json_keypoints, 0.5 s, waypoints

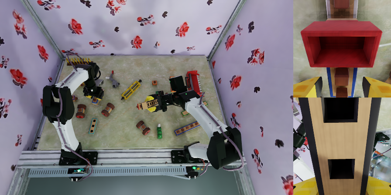R 228 -73 206, -1 91 -42, -86 -23 -46, 31. L 351 249 57, -10 3 -99, -21 -98 0, 48. Camera -121 -44 912, 48 -3 -88, -2 -100 2
{"right": {"points": [229.4, -181.5, 256.7, 249.8, -67.0, 217.8, 205.9, -78.7, 193.9]}, "left": {"points": [363.5, 245.6, 175.8, 344.1, 215.7, 56.4, 358.4, 281.7, 56.6]}}

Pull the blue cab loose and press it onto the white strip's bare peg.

{"right": {"points": [224.1, -184.2, 263.5, 225.9, -71.2, 221.8, 208.6, -75.9, 213.1]}, "left": {"points": [362.7, 245.1, 180.0, 344.9, 214.8, 60.4, 359.2, 281.1, 60.7]}}
